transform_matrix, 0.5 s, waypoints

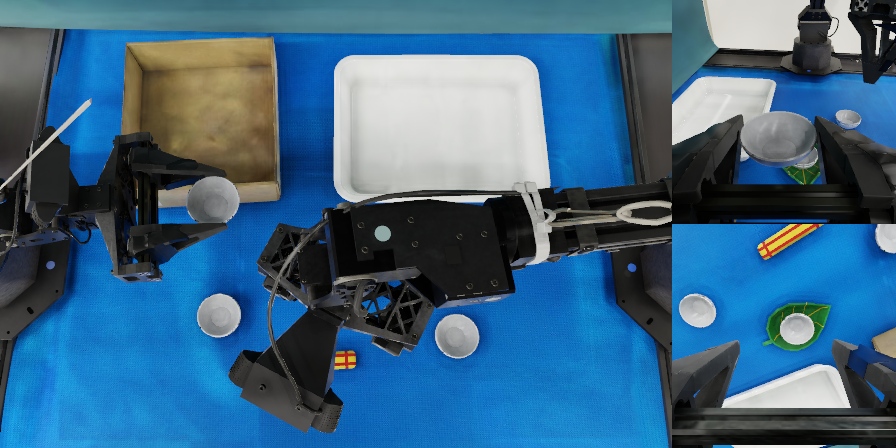R -73 -4 211, 0 0 -100, 45 89 0, 70. L 31 135 207, 11 -99 -1, -99 -11 0, 53. Camera -167 5 798, 28 0 -96, 2 -100 0
right matrix: -0.895 0.447 -0.002 -0.073 0.447 0.895 0.000 -0.004 0.002 -0.001 -1.000 0.211; gripper: 0.070
left matrix: 0.002 -0.994 0.111 0.031 -0.010 -0.111 -0.994 0.135 1.000 0.001 -0.010 0.207; gripper: 0.053

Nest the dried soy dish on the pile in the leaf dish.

right matrix: -0.991 0.134 -0.003 -0.012 0.134 0.991 0.001 -0.002 0.003 0.000 -1.000 0.240
left matrix: 0.006 -0.999 0.034 0.010 0.000 -0.034 -0.999 0.048 1.000 0.006 -0.001 0.211; gripper: 0.013
